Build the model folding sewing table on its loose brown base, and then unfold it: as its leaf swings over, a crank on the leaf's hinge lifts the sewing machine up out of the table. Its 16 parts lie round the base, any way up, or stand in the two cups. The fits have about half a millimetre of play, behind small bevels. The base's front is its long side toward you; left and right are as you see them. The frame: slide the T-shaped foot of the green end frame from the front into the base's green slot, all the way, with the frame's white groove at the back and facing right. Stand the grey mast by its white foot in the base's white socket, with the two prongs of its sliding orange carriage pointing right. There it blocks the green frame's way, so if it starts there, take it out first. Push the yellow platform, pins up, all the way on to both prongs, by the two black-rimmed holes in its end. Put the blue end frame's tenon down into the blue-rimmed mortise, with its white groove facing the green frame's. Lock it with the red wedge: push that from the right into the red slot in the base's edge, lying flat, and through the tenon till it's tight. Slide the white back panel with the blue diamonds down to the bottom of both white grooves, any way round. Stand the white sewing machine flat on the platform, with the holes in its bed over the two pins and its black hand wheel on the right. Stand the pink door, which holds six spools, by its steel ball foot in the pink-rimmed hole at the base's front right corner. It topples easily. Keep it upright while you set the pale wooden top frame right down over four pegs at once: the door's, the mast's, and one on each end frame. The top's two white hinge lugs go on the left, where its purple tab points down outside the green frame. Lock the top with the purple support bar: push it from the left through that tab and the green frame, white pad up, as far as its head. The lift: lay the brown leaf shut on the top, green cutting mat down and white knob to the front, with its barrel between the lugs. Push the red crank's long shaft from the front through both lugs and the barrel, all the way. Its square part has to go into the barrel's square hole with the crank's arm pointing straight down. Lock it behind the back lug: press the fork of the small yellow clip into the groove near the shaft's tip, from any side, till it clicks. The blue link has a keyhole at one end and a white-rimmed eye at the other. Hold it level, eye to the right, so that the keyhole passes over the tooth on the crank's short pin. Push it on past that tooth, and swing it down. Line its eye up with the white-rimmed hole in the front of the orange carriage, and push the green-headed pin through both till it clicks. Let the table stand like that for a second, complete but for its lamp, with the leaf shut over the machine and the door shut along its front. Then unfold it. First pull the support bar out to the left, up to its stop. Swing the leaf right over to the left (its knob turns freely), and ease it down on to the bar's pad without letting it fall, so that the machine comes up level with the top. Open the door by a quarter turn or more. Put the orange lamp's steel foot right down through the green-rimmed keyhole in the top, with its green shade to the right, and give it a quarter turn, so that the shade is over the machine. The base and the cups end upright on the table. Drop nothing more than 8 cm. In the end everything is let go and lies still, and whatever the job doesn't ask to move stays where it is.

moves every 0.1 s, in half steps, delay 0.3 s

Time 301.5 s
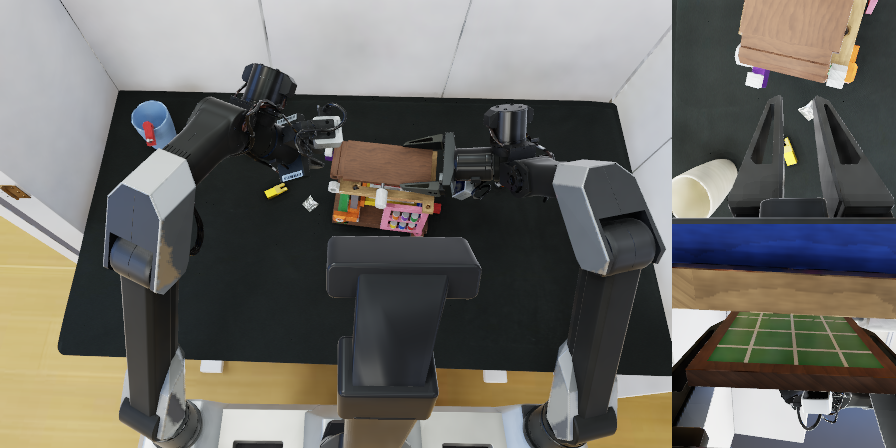C567 R528692362405528514486502401082 L491683361552581527511525404022

hold
R500506500
R500512497501498502490
R502510499
R500510500
R500510500
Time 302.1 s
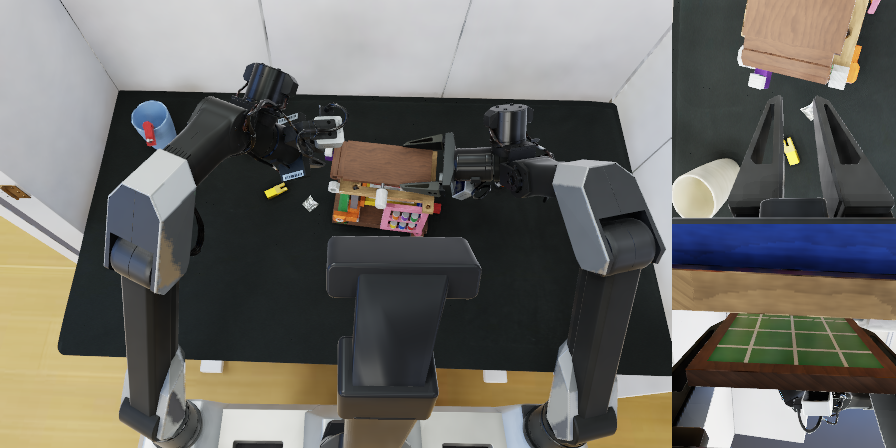C567 R528693362405528514486502401082 L491683360552581527511525404022

R499512498
R499514498
R499512498
R499508498
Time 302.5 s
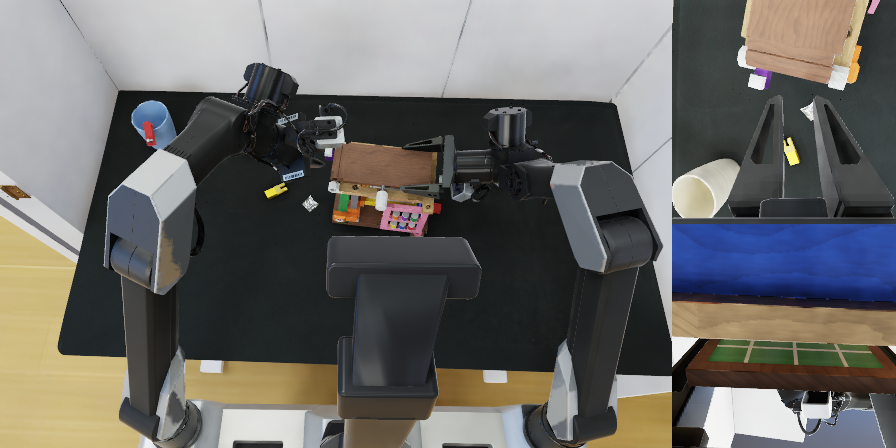C567 R528695362405527514486503401082 L491683360552581527511525404022

hold
hold
hold
R499504498
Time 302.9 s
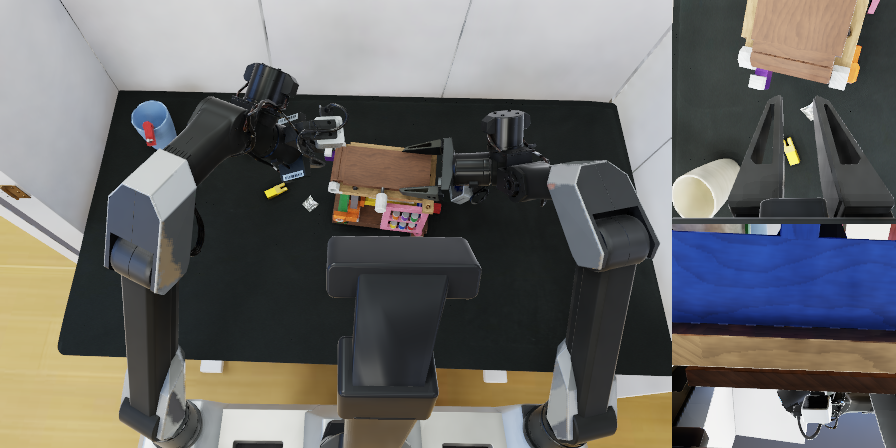C567 R528697362405528514486502401082 L491683360552581527511525404022

R500508500
R500512500
R500514500
R500510500
R500504500
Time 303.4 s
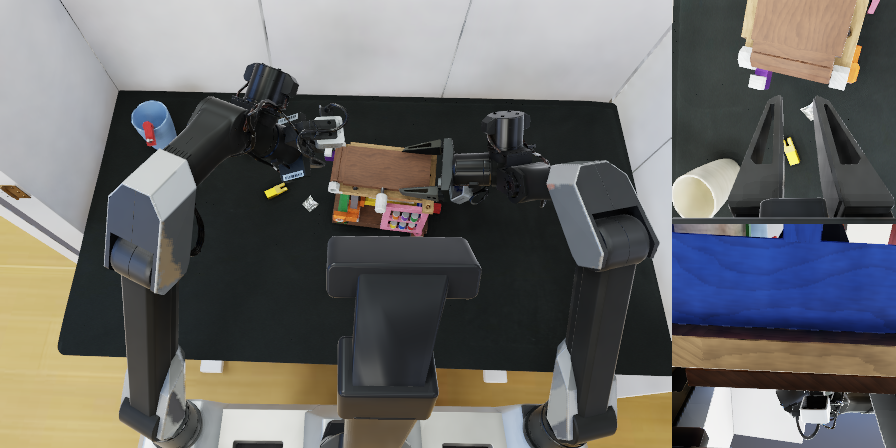C567 R528698362405527514486503401082 L491683360552581527511525404022

hold
hold
hold
R500500500500500500514
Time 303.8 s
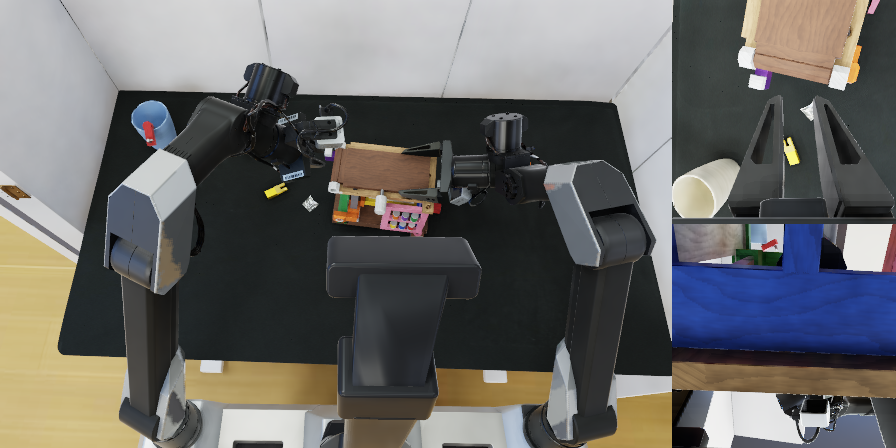C567 R528699362405527514487502401082 L491683360552581527511525404022

R499500498500500500513
R500500500500500500510
R500502500
hold
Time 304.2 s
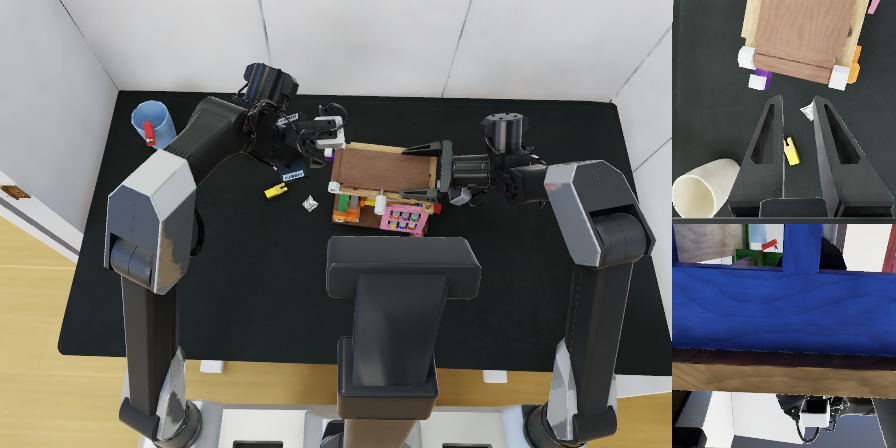C567 R528699362405527514487502401093 L491683360552581527511525404022

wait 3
R512498498
R522494495
R530490496
R529488497
R523490500
